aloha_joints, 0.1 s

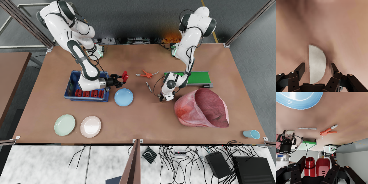R joints -4 21 26 -115 58 112 49, 448 -123 232, -41 77 -49, -88 -48 -2, 64. L joints -30 35 3 -112 -4 147 -90, 551 260 12, 0 0 -100, 92 -40 0, 68. Camera 869 24 1056, -34 -1 -94, 0 100 -2
[-0.517, 0.613, 0.054, -1.946, -0.077, 2.560, -1.563, 0.76, -0.065, 0.371, 0.461, -2.009, 1.019, 1.959, 0.849, 0.72]

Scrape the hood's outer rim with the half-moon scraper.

[-0.519, 0.610, 0.056, -1.948, -0.075, 2.559, -1.566, 0.76, -0.065, 0.371, 0.461, -2.009, 1.019, 1.958, 0.849, 0.27]
